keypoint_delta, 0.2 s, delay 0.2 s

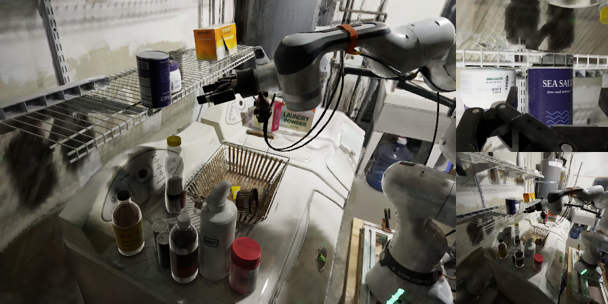R -61 289 763, -94 32 8, -9 -2 -100, 88. Camera 632, 3 53 85, 100 -6 0

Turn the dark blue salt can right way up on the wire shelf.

R458503528475418479497422478
